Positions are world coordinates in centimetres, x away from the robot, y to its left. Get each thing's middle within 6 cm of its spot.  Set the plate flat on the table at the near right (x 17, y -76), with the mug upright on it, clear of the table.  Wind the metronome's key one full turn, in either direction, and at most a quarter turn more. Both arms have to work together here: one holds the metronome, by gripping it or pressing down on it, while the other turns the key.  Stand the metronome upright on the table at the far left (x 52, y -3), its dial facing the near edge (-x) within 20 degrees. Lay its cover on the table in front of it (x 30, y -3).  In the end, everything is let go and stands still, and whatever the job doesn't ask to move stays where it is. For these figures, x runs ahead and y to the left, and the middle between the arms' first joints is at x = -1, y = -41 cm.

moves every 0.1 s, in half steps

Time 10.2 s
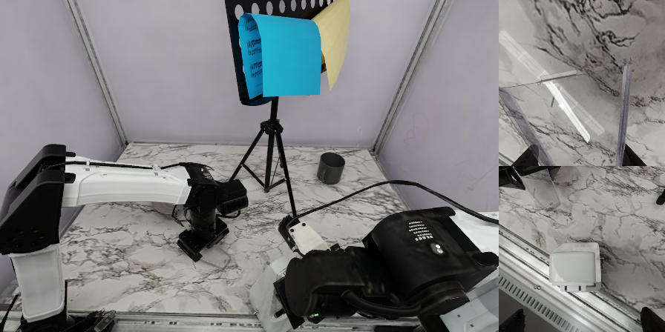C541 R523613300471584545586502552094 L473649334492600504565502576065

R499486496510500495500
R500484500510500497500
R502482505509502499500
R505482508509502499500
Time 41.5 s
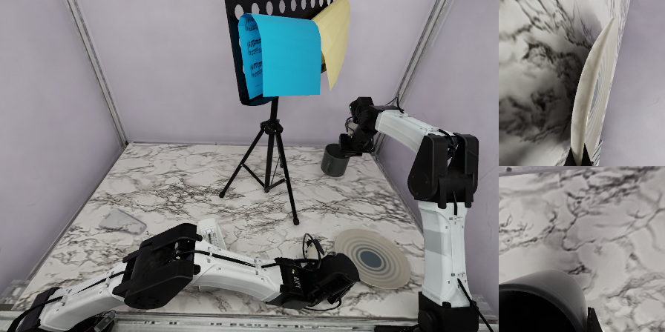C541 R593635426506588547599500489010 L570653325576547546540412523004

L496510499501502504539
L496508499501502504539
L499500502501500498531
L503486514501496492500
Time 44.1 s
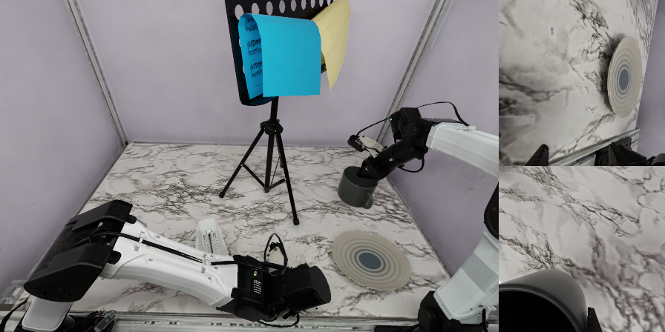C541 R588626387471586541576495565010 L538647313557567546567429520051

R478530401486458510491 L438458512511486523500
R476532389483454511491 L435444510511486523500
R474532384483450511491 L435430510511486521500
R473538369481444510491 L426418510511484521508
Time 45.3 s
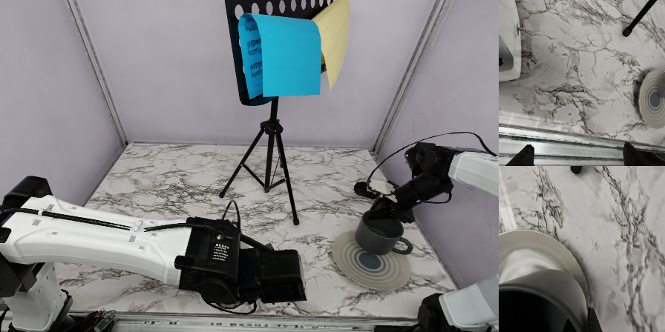C541 R587636355458589518527494596010 L507626310525582551585456530073

R478558454481496517491 L416420521508490518506
R479546458481498517491 L414428531510494520509
R480544456479498518491 L418436538511498523506
R480536455477498517491 L438450537511500517500
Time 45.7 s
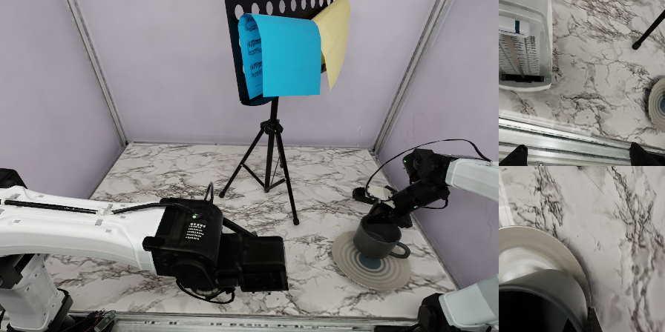C541 R587639355458589518526492596010 L497619310517584551588463530082

R478536454477498517491 L446456544511502517506
R479536452475498516491 L454462545512504515506
R477538451474498518491 L457466544512504515500
R478538449474498518491 L462468541512504513500
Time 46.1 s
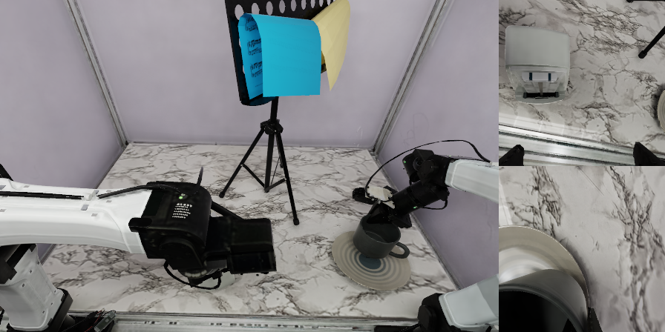C541 R587640355458589519526491596010 L490615314512585552591470528088

R478538449474498518491 L469474533511502510500
R478538449472498518491 L472478530512500509505
R478536449472498518491 L474482531510498508505
R478536449472498518491 L473480533511496506500
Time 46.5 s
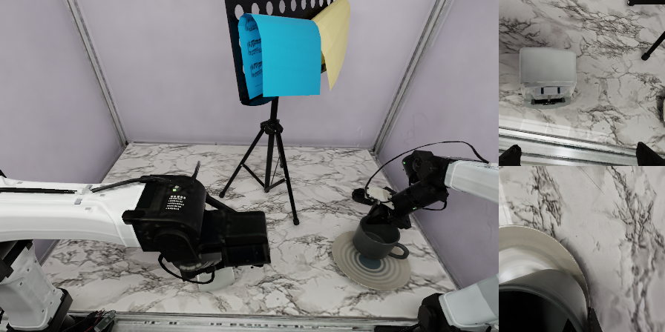C541 R587641355458588519526492596010 L488614316510585552593473526093

R479538448472498518491 L472478537511496506500
R479538448472498518491 L473478535511496506500
R480534450475498516491 L475480534511496504500
R483520460480498514491 L479482529511496504500
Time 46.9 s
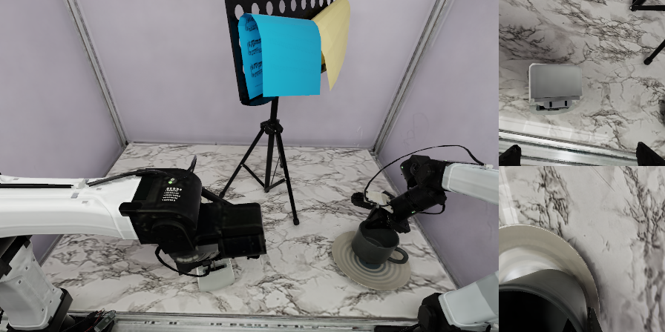C541 R586643353456588516526496597010 L486613318509585552593475526093

R484516462483498513491 L483484524509496503500
R483516464483498513491 L487484523510496502500
R483516464483498513491 L488482521510496502500
R484516467483500511491 L488484521510496502500
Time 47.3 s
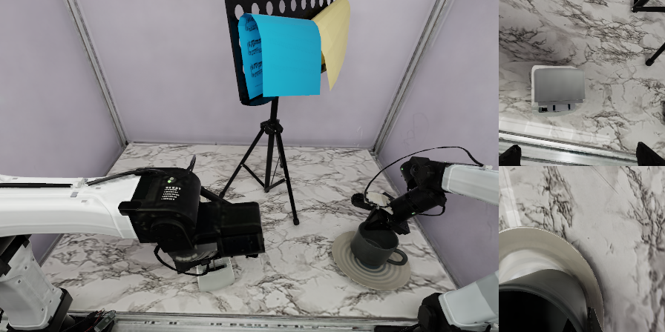C541 R585644352453587514525498597010 L485613319508585553593475526093

R491512473485500507491 L491484520510496502500
R495510479488500504491 L493486514508498501500
R498508487491500501491 L497488509
R501506492 L501492504
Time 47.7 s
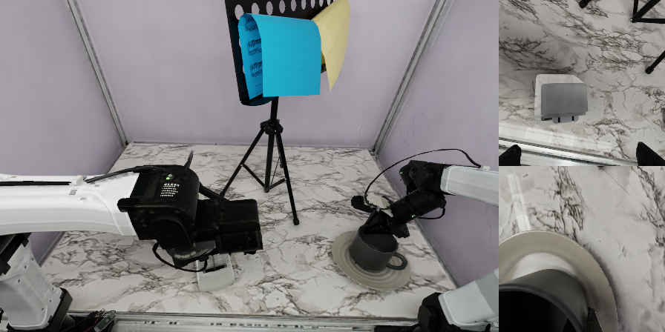C541 R584645349450586510525503597010 L484612321506583556593476526093

R502504494 L504494501
R503504497 L504496499
R503504499 L504498499
hold
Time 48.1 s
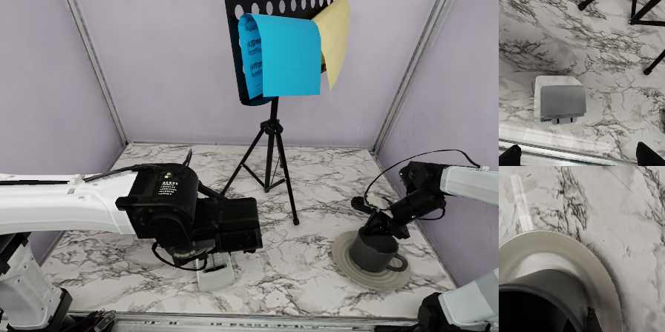C541 R584645348450586509525505597010 L484611321506582557593475526093

R504502501
R503502503
R503502503
R503502503
R506502502
R506502502
R504502501
R503502503
R503502503
R504502501
R504502501
hold
R504502501501500498531 L495514507500500506500
R503502499501500498531 L489530513499500515500
R503500499501500498527 L480550525497498525500
L474568531499498533500
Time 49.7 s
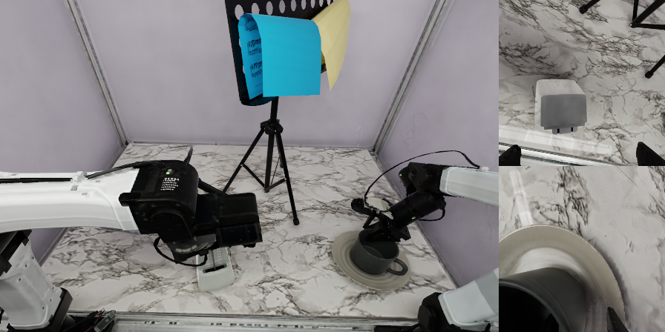C541 R584646348452587508526505597040 L483612324504582557594477527093

R496494505 L476580532496500539500
R496494505 L478580526496502539500
R499472491497498503500 L484566522497502533500
R504452478492498505500 L486556516496502528500
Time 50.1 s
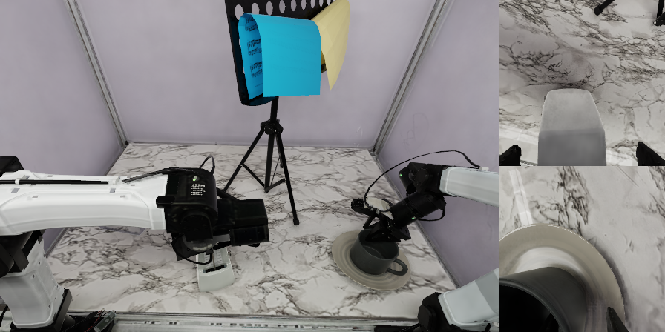C541 R585646348452587508526505597040 L481619328493583556596489528093

R511424483494496504500 L487548512497502525500
R515400493501498504500 L486544510498502523500
R502392511519494507500 L486540510497502520500
R487396519531490509500 L486540510497502520500
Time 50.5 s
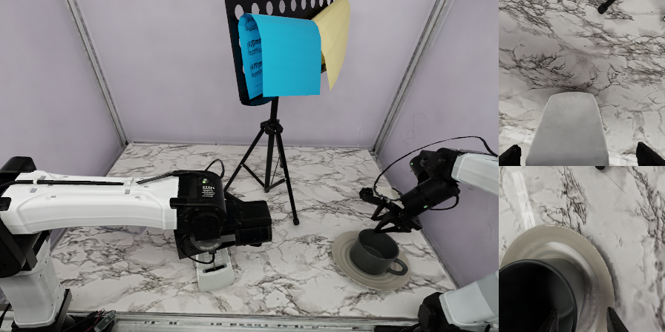C541 R587635348452587509525504597040 L480623330489583555596495527093

R456420520540486512500 L487536508498500518500
R435440527548482513500 L489534502498500516500
R413456528554476515500 L488530498499500515500
R401470526555474518500 L488526498500502513500
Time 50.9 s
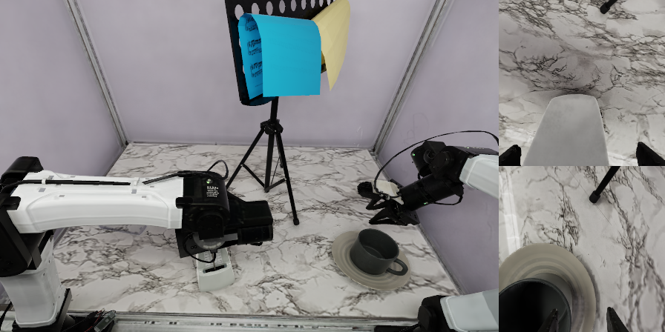C541 R580628349448583521515485598040 L480624331487583554596498527093

R399476525555476520500 L488524498500500513500
R400472530556478520500 L488524498500500513500
R401466532558478521500 L490520498500500511460
R400462534560478522500 L492514499499500508460
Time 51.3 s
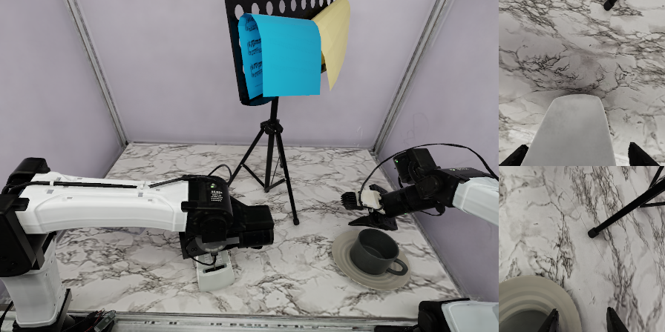C541 R568629349442576529504467594040 L479626331484583554596501527080

R401460532560478522500 L496506501501500504460
R402458530560478522500 L498502499501500503460
R402454530560478522500 L500502500502500501460
R406452532563478521500 L502502501502500501460
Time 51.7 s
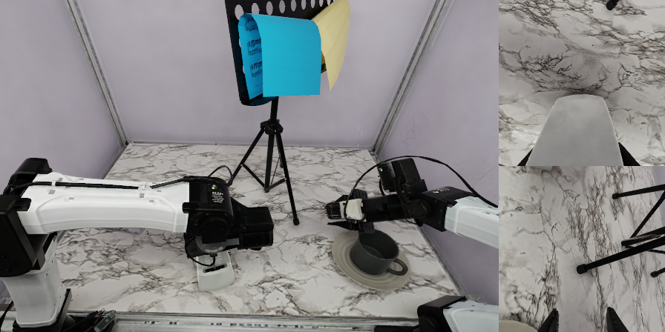C541 R552629350431562536493444583040 L479627331483582554596502527058

R406450532565480521500
R406450530565480521500
R407452528562480522500 L499484502502500494490
R407452528562480522500 L501468503504500489490
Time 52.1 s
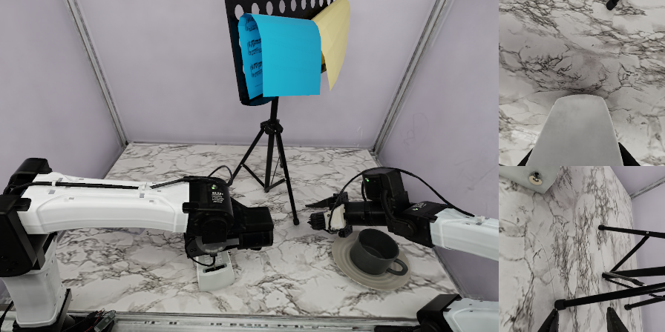C541 R539628350422549539488426567040 L479627331483582554596502527058

R408452524565480521500 L495448507505504485490
R407450522567478522500 L492426510507506479490
R407448517568478523500 L479410522511514481490
R407448515568478523500 L468394535516522480490
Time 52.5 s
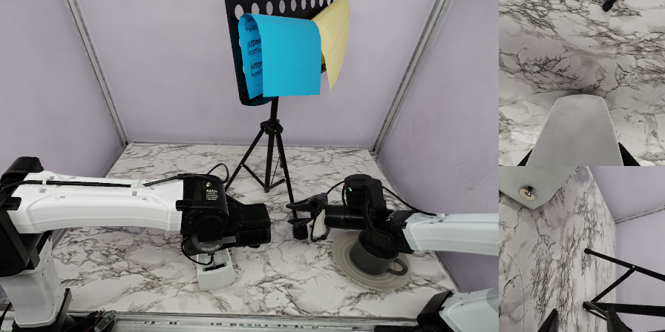C541 R526629351415536537485414548040 L478624331486583555597500524058

R409448512567476522500 L454390549518528485490
R409448510567476522500 L449392560522534491490
R409446510566476524500 L449398565525538496490
R405438510567474526500 L455402565528540499490
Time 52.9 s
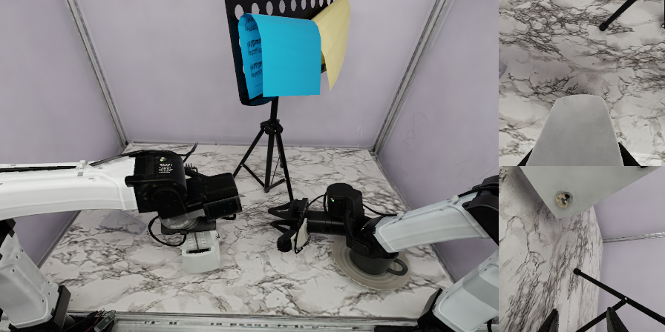C541 R514633351409527532482406528040 L469616338493581558599501510058

R400428511568474529500 L459402566530542498490
R399424508570472530500 L461398567531542496490
R398430506566472528500 L464400564532540494490
R401440504561472524500 L473402558530536494490
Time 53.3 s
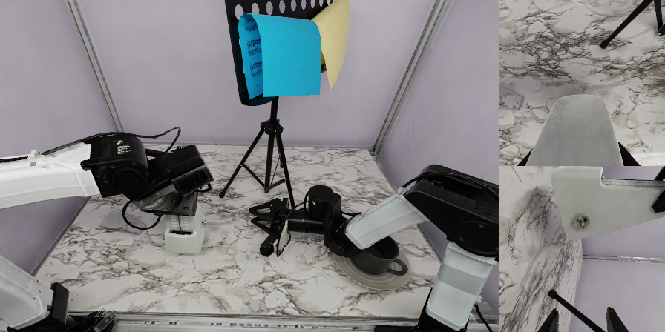C541 R501632353404515525485401504040 L460610346499578563600507493058

R427442503548480521500 L491416542525528490490
R434446501537484520500 L508430524520520486490
R442450502528490517500 L519442513517514483490
R437456505524490515500 L520446509514508479490
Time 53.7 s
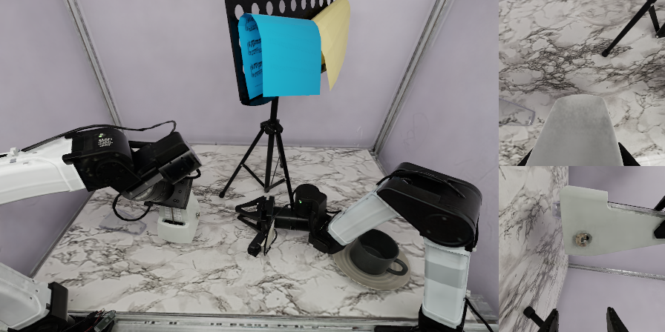C541 R492631354402509520489401491040 L458607349501576565598512485058

R443464505519492513500 L518446509514506478490
R452464504515494512500 L518444509513504475490
R458464504513496511500 L516446508513504475490
R463462502510498512500 L514456507510502478490
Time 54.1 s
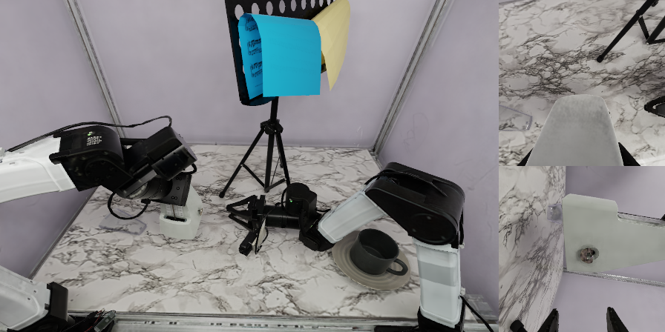C541 R487631354402507518490401487040 L458603349507573568598507482058

R465464502511498510500 L512470507507500486490
R467470503509498510500 L512486507503498492490
R464470504507498509500 L509494505
R468470506507500509500 L507498505
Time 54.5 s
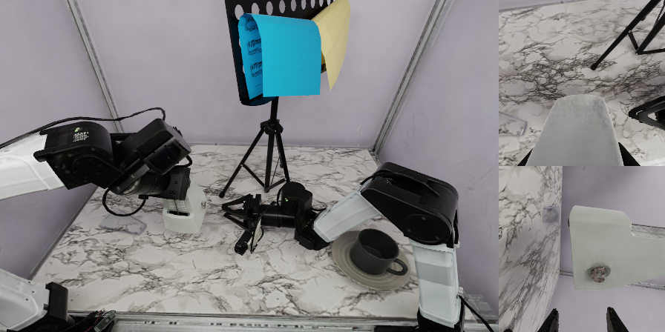C541 R484630354401506516492401486040 L460599349511571570598503482058

R473474503505500508500 L505504504
R480474503505500508500 L503510503
R483476505506502506500 L502508501
R483474505505502508500 L500504500
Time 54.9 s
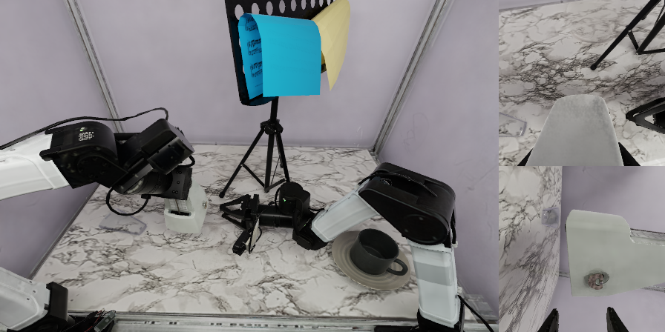C541 R483630354401506516492401486040 L460600350510571570598503482058

R483472505505502508500
R485474505506502506500
R492482504504502506500
R499490504
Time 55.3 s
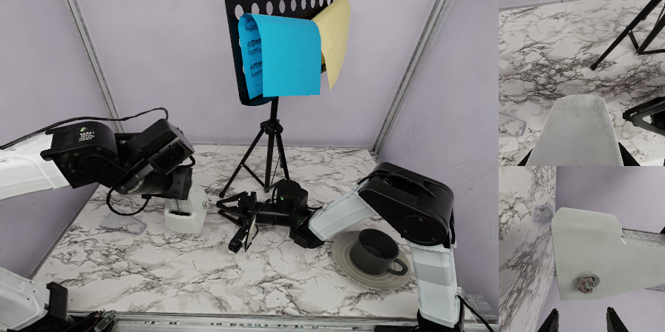C541 R481627354401503516494401484040 L460600350510571570598503483058

R501496503
R500496500
R500494500
R500496500
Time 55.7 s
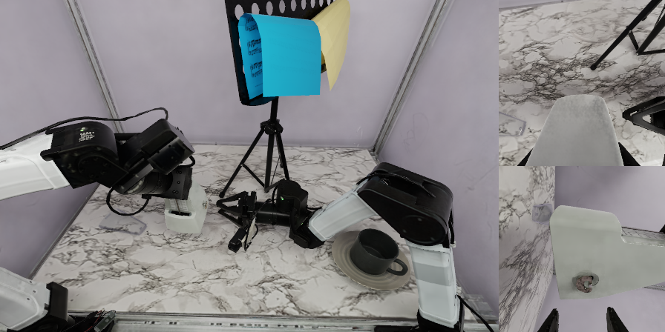C541 R481627355401502517495402483040 L460600350510571570599503483058

hold
hold
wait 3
R487500502
R478500503498496499500
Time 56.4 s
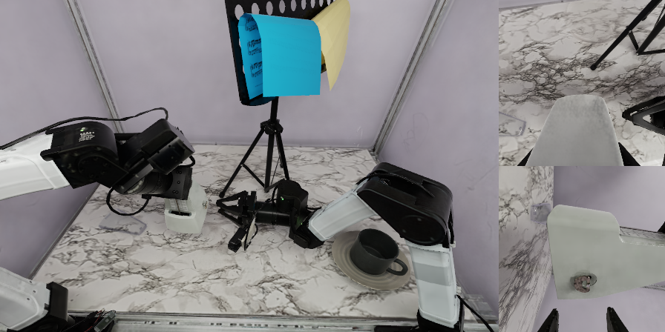C541 R480626355401501517496402482040 L460600350510571570599503483058

R475500504
R476502502
R480508501495498496500
R481512500495498496500
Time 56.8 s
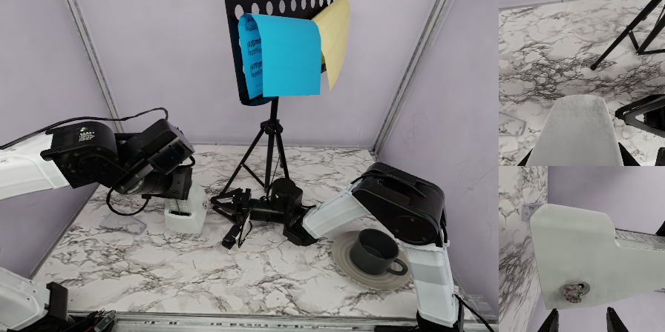C541 R477624355401499515498402481040 L460600350510571570599503483058

R480514501494498494500
R482516502494500494500
R487514502494500494500
R487514502494500494500
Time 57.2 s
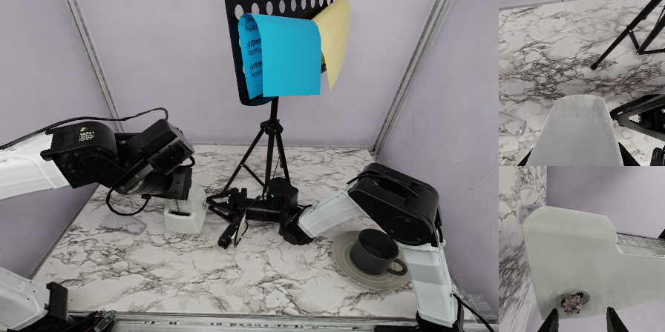C541 R474624355401499515498402481040 L460600350510571569599503483058

R486516503494500494500
R488514504494502494500
R492514504494502494500
R497514501494502494500
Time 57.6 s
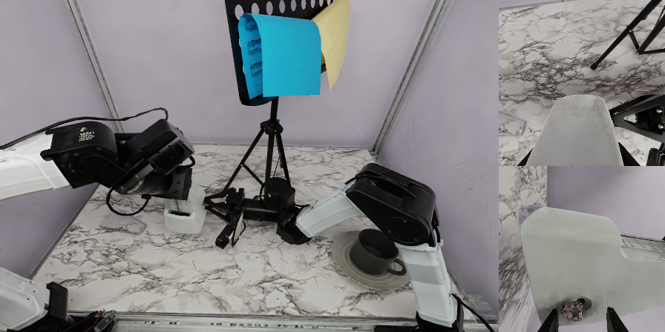C541 R473625356401500515498402481040 L460600350510571569599503483058

R497514501495500496500
R499512502495500496500
R497512501495500496500
R499508502495500496500
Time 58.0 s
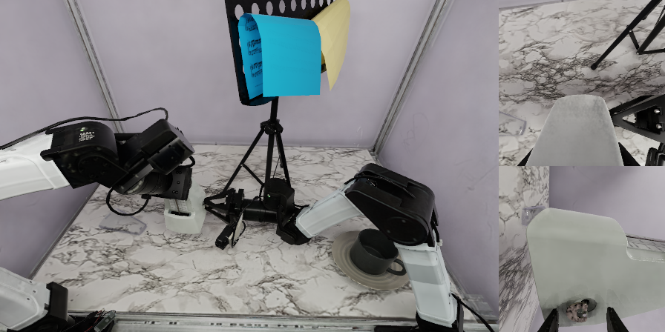C541 R473626356401501515497402482040 L460600350510571569599503483058

R499506502
hold
hold
hold
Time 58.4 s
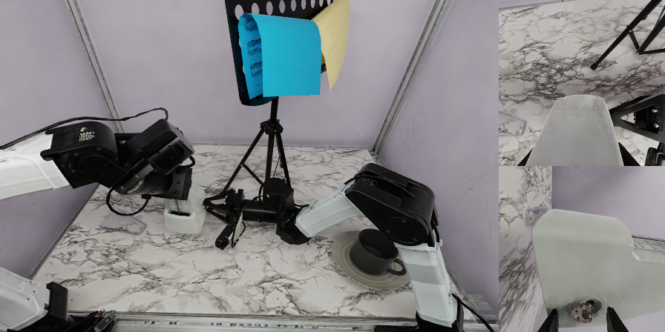C541 R473627356401502515495401484040 L460600350510571569599503483058

hold
hold
hold
R500496500502500501460
R500496500502500501460
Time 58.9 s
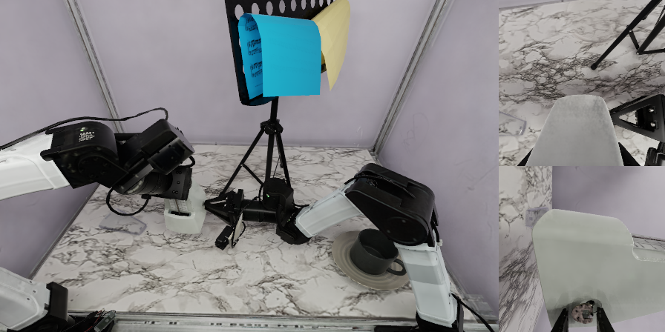C541 R473627356401503515495401484021 L460600350510571569599503483058

R500496500502500501477
R500496500502500501483
R500496500502500501483
R500496500502500501483
R500496500459500508490
R500494500416500514490
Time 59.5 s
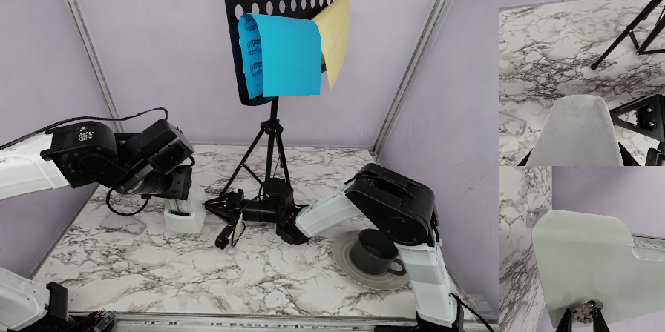C541 R473627356401503515496401491018 L460600350510571569599503483058

R500494500378500520490
R501492503356502522490
R501492504344502525490
R502492505340504525490
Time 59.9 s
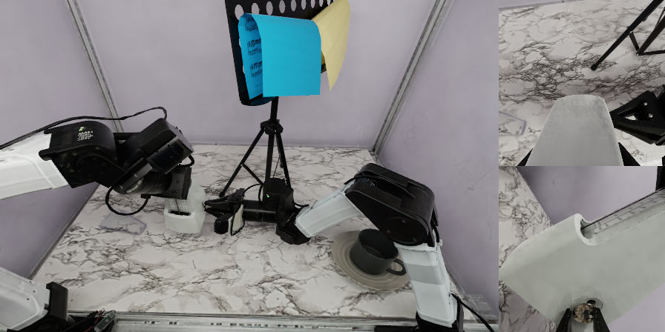C541 R472627355401502513505414550018 L460600350510571570599502484058

R502492507336504524490
R503492510336504524490
R502494511334504523490
R504494512332506522490
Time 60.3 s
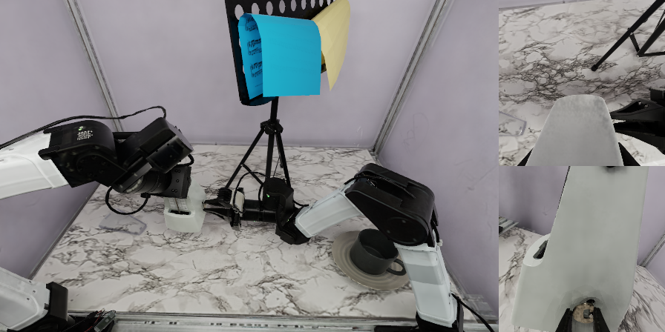C541 R472625354401501512511471595018 L460600350510571570599502484058

R503496514333506520490
R503498514331506520490 L501504498
R505500515332506518490 L501504498
R506502513332504518490 L503504499
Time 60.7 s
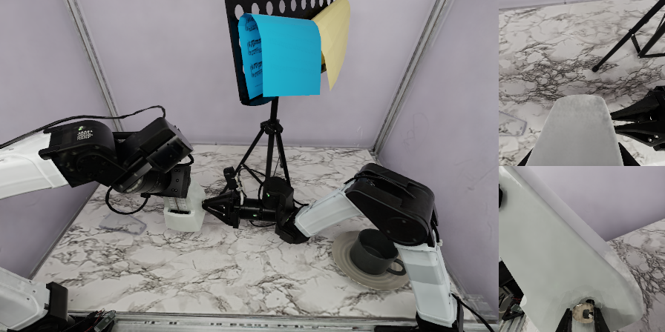C541 R472624355401499512510544589018 L459600350509571570599502485058

R506504513332504518490 L503504497
R506506513330504517490 L503504497
R507508511330502517490 L503504497
R507510509331502515490 L503504497
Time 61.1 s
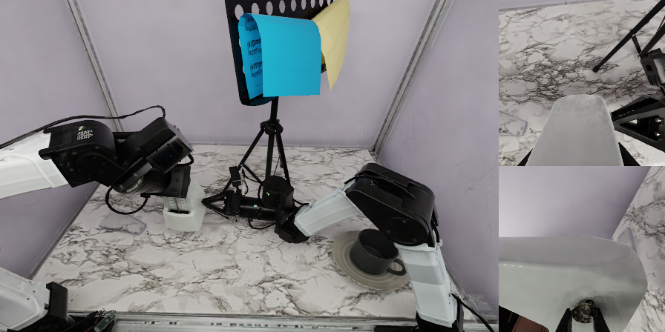C541 R472623356401498513503594535018 L459600351509571570599502485058

R508510507331500515490 L503504497
R509510505331500515490 L505504498
R508512503373498509490 L503504497
R508510503418500504490 L505504498
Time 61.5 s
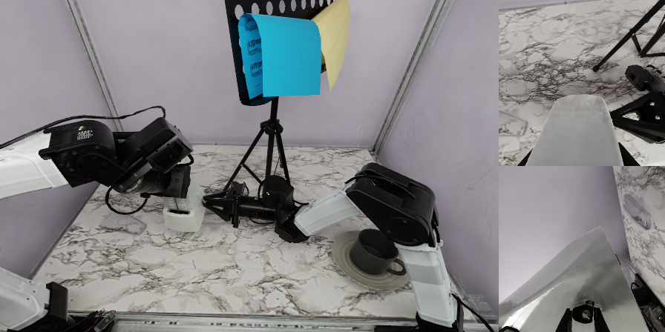C541 R472623357401498515493595468018 L459600350509571570599503485058

R508510503454500498490 L505504498
R508510501474500495490 L503504497
R506510500485498495533 L503504497
R506510500490498492533 L503504497
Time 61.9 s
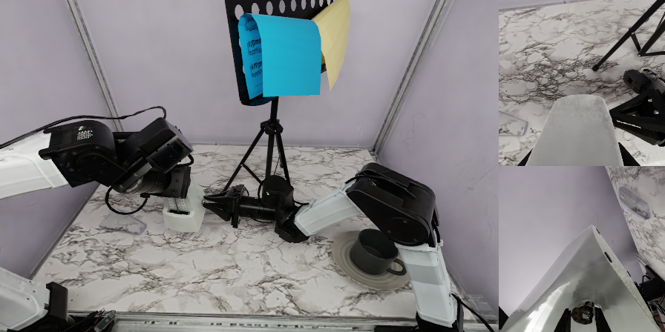C541 R472624357401500516493589455034 L460600350510571569598504482058

R506508500494498494529 L503502499
R506494496 L498498506501494496490
R505482498505500504500 L497496509505492493490
R505478498507500505500 L496496511505492493490
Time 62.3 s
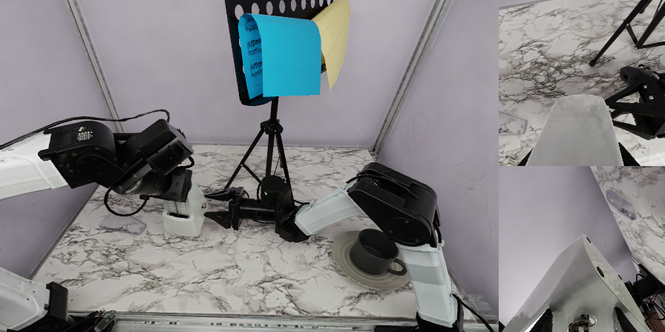C541 R472626356401505515497587451050 L460601349511573568598505479058

R504482499507500505500 L496496511504492495490
R503490499550500497500 L497496509504492495490
R503498499593500489500 L497494508504494495490
R503500499632500482500 L497494508503494497490
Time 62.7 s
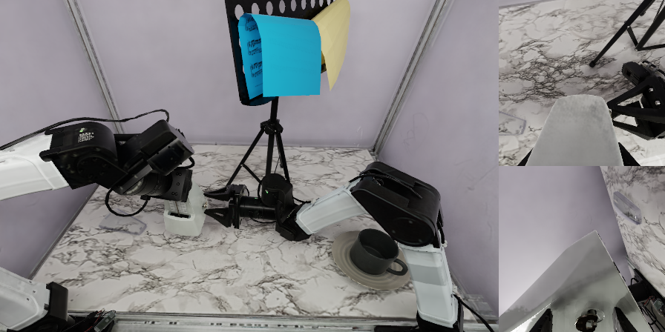C541 R472624356401504514499595470050 L460601349511572568598503481058

R502500501654500479500 L498494506
R502500501666500477500 L498494506
R502498501670500476500 L499496504
R502498501675500476500 L499496504
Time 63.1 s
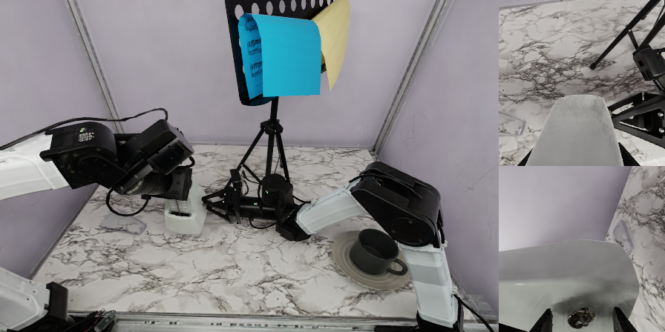C541 R472624356401504514509591539050 L460600350510571569598502483058

R502498501675500476500 L497498501
R501498503676500477500
R501498503676500477500
R501498503676500477500
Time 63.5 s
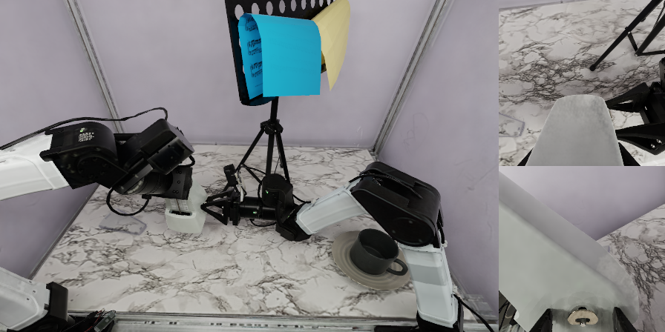C541 R472624356401504514515536592050 L460600350511571570599502483058

R501498503676500477500
R501498503675500476500
R501498503675500476500
R501498503675500476500
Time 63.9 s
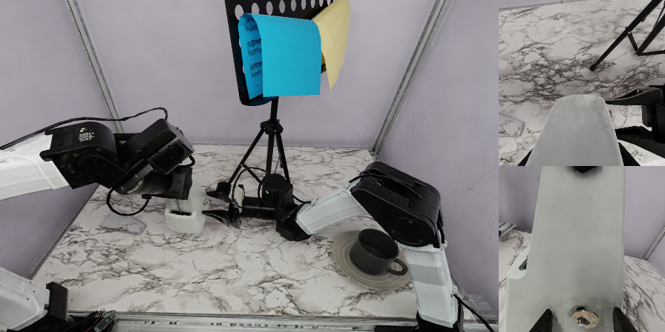C541 R472624356401504514512459591050 L460600350510571570599502483058

R501498503675500476500
R501498503629502483500
R501498503584502490500
R501498503546502495500
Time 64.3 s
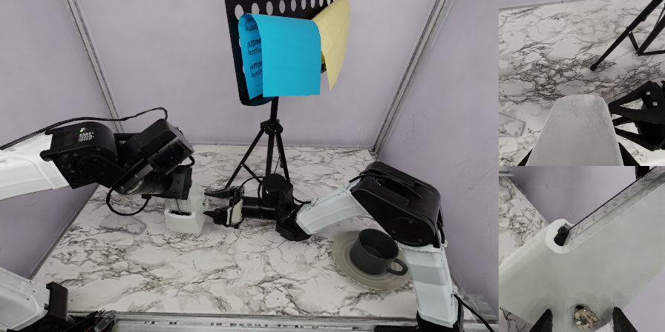C541 R472624356401503514505416554050 L460600350510571570599502483058

R501500503526502499500
R501500503515502501500
R501500503508502501500
hold
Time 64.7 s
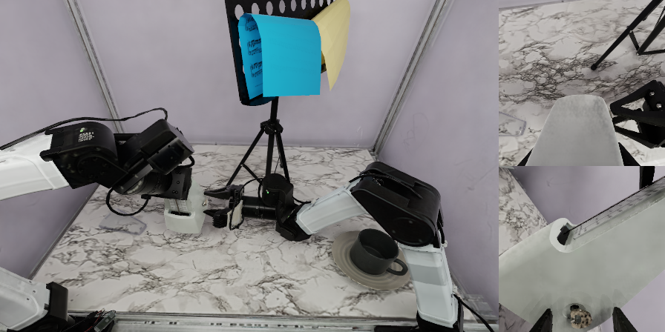C541 R472623356401502514505411546050 L460600350510571570599503483058

R501506503
R502506501
R502508501
R500506500498500499460
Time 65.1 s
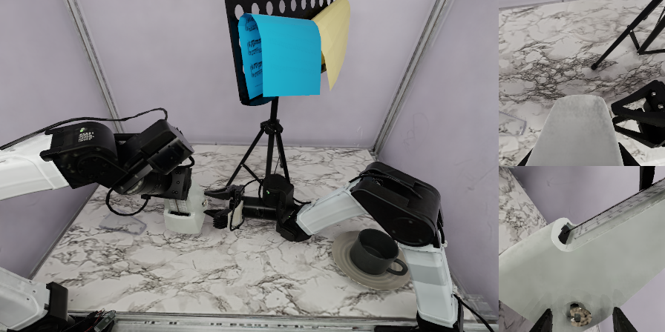C541 R472624356401502514505411545043 L460600350510571570599503483058

R499504502498500499460
R499504502498500499464
R499504502498500499482
R499504502498500499482
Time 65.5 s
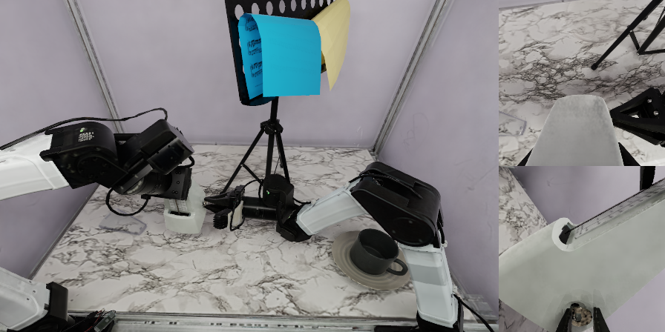C541 R472624356401502514505411545018 L460600350510571570599503483058

R499504502498500499482
R499504502459500507490
R499506502419500511490
R499506502383500517490
R498508499365500519490
